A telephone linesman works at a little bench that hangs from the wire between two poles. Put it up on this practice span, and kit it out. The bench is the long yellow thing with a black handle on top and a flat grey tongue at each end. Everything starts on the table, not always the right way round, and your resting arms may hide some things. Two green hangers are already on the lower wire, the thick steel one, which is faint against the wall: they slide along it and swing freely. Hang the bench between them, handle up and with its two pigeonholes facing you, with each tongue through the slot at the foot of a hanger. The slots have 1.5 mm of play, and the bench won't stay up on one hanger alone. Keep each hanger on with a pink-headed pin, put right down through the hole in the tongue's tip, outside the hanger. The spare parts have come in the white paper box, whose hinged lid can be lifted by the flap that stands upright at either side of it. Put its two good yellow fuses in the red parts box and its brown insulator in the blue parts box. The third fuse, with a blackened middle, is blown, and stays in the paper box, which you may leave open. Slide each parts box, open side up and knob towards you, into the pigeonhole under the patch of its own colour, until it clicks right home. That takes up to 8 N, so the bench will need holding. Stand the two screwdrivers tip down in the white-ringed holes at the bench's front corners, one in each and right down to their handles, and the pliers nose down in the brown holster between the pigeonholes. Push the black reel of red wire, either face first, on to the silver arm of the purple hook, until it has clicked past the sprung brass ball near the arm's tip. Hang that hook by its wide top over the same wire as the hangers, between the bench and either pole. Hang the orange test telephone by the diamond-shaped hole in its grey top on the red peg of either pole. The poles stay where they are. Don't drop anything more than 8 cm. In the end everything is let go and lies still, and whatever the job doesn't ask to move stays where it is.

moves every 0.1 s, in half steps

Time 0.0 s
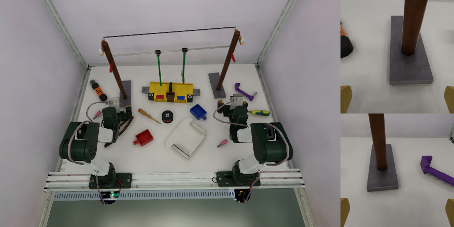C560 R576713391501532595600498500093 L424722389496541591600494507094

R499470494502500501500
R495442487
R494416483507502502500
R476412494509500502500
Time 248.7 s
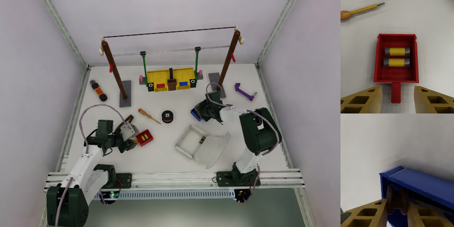C560 R535731388458575551549566443017 L452721339560572535555495417032

R501500496
hold
hold
hold
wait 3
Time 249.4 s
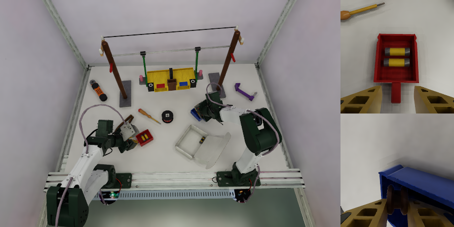C560 R535731387457575551549566443017 L452721339560572535555495417032

R500498500500500500514 L499518504501500498500
R500498500500500500507 L501538510503502497500
R504494493500498498500 L500552508
R508482490501498498500 L501552506
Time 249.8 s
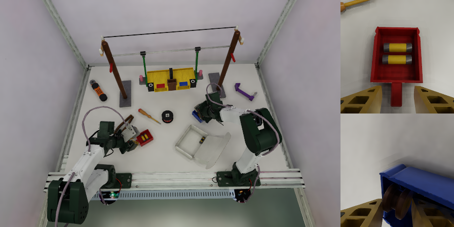C560 R535732385457577548549564441025 L452727339560573534555493417032

R510476489 L501544506505502497500
R510472491505496497500 L503538505509504496500
R509454504510496499500 L503526505507504496500
R507440511515498500500 L503512505507502496500
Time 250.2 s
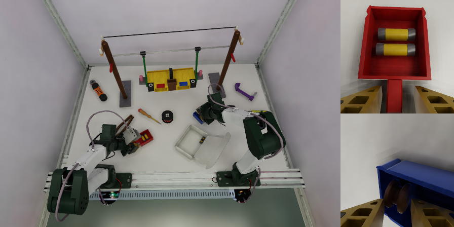C560 R537730381459579545550561439024 L452733339560573533555493417032

R504434516515498502500 L504498507507502496500
R501434520517498502500 L505498503505502497500
R501440520517498502506 L503502497
R500442523517498502506 L503502495
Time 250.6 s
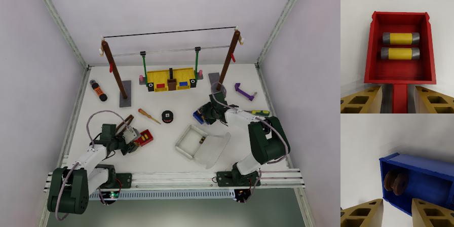C560 R539727379459580544550560438028 L452733340560572535555495417032

R500442525517498504500 L503502495
R498442525517498504500 L503502495
R498442525519498503500 L503502495
R498442525519496503500 L503502495
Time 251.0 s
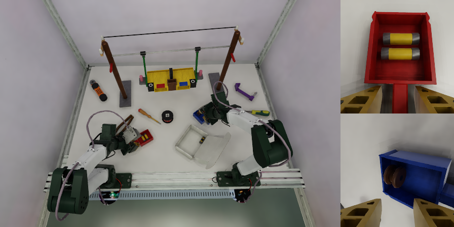C560 R540724377459580544549560437029 L452733340560572535555495417032

R497446528519496503500 L503502495
R495452530519496501500 L503502495
R492456533519496501500 L502504493
R490456535519496501500 L503502495
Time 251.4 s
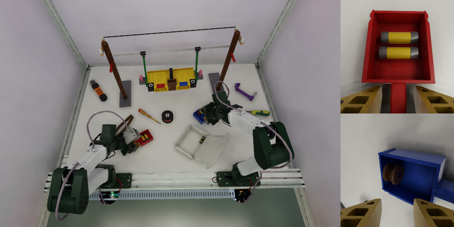C560 R541723376459580543549559436029 L452733340560572535555495417032

R489454538521496503500
R489454538521496503500
R490452540521496503500
R490452540521496503500
R490452540521496503500
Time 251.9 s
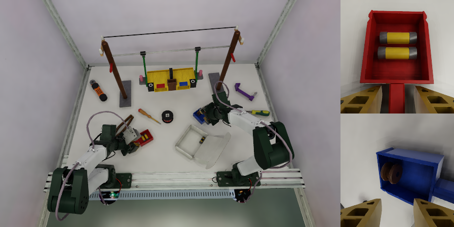C560 R541724376459581543549559436029 L452733339561571535555494416032

R490452540523496502500
R488452540523498502500
R491456537521498503500
R492462533519498503500
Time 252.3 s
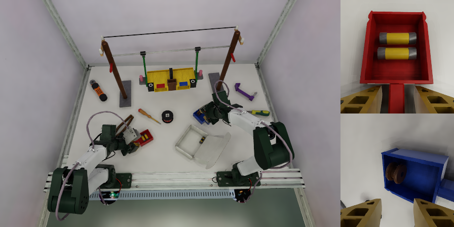C560 R541723376459580544550560437029 L452733339561571535554494416032

R490462534519498503500
R490462534519498503500
R492462533519498503500
R492462533519498503500
R490462534519498503500
R490462534519498503500
R492462533519498503500
R490462534519498503500
R490462534519498503500
R490462534519498503500
R490462534519498503500
R492462533519498503500
R491464531517498504500
R494472526515500502500
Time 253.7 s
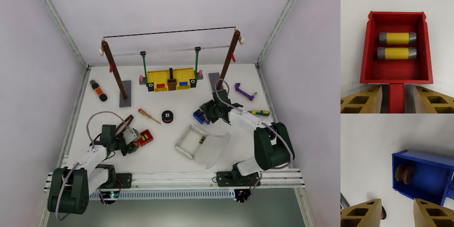C560 R540720378458578546550562440029 L452733339561571535554494416032

R495482520511500501500
R496484517511500501500
R496484517511500501500
R495494522508486492500
R494506526504470484500
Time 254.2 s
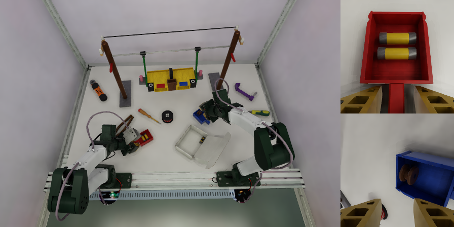C560 R539718380457577547552564443029 L452733339561571535554494416032

R493510522503458479500
R496526507493450473500
R498534490489448472500
R498532486486446470500
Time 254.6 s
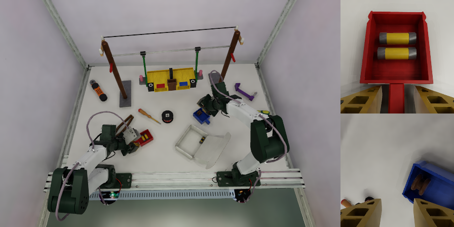C560 R538717385456581540569559458029 L452733339561571535554494416032

R499534482488446470500
R499534480486446469500
R500536477485446467500
R498536478485446467500
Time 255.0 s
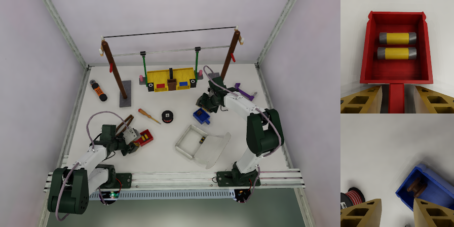C560 R537717386458586528584548477029 L452733339561571535554494416032

R502536477485446465500
R504538474485444465500
R506538476484444463500
R511538477484444463500
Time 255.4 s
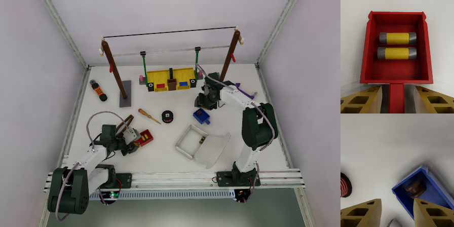C560 R534718386463591516593538499029 L452733339561571535554494416032

R512538476484444461505
R514536474484444461505
R514536474483444459500
R518536473483446459500
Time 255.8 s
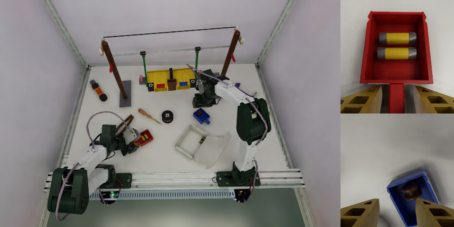C560 R533719387472596507594525524034 L452733339561571535554494416032

R518534475483446459500
R520534474483446459500
R521532476483446459500
R523532476483444457500
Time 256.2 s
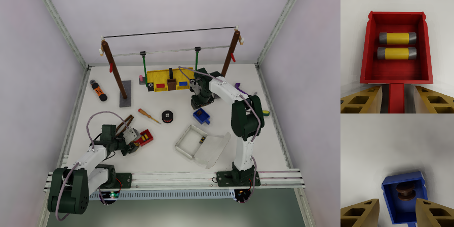C560 R532720387485599501587513547034 L452733339561571535554494416032

R517534485487452466500
R513534493491462473500
R513534493493472481500
R514536490492482484500
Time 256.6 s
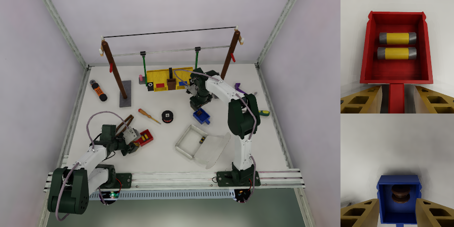C560 R531721387491600499578507562034 L452733339561571535554494416032

R513540486492490485500
R513546484490494486500
R514552482490496486500
R513556480488496486500
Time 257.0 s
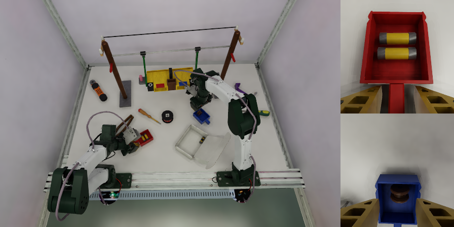C560 R531722387492600499577507564034 L452733339561571535554494416032

R514552482490498486500
R511546485491498488500
R511544487491498488500
R511542485491498488500
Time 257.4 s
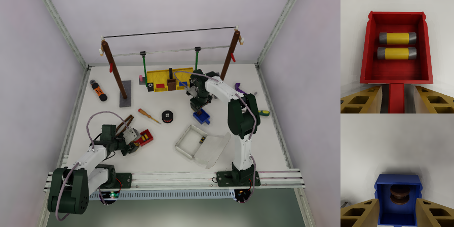C560 R532722387492600499577507564034 L452733339561571535554494416032

R513542484490498486500
R513542484490498486500
R513542484490498486500
R513542484490498486500
R513542484491498488500
R511536485491498490500
R507528488494498491500
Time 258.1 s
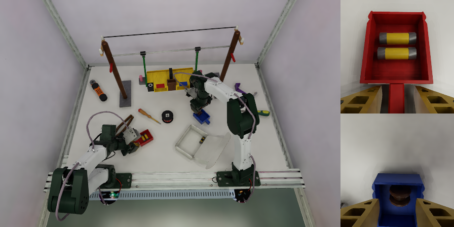C560 R532725386494600497577506564034 L452733339561571535554494416032

R508524490494498491500
R508524490494498491500
R508524490494498491500
R506524492494498493500
R506524492494500493500
R504522493496500493500
